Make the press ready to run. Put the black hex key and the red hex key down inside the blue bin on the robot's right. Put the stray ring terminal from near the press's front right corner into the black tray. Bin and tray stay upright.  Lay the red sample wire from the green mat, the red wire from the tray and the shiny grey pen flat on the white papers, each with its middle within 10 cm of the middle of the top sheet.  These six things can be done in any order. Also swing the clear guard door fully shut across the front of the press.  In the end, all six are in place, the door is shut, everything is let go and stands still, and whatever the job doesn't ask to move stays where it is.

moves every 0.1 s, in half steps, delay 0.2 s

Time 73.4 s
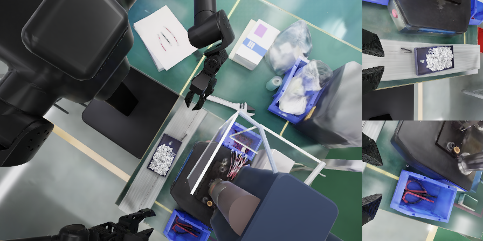C580 R473727181552585492485500401049e374618201 L509718298469582452416500554018e511652410

done
